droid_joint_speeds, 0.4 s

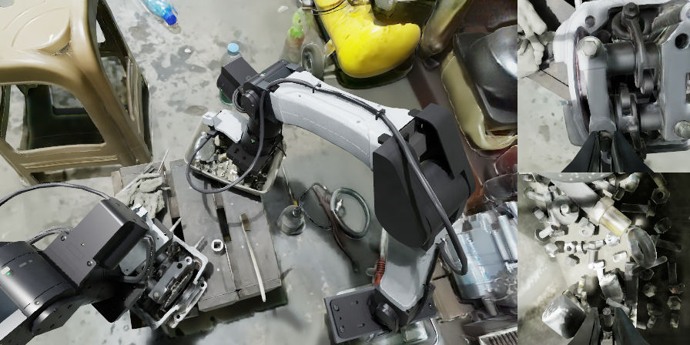R joints 28 117 86 -61 -12 -16, 312 -107 38, -13 16 -98, 68 -71 -21, 11. L joints -52 71 55 -62 1 1, 142 121 117, 11 -18 -98, -80 -60 2, 10. Camera 57 -2 716, 33 -18 -93, -21 -97 11

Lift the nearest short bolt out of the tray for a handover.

[0.00, 0.00, 0.00, 0.00, 0.00, 0.00, 0.88, 0.00, 0.00, 0.00, 0.00, 0.00, 0.00, 1.00]
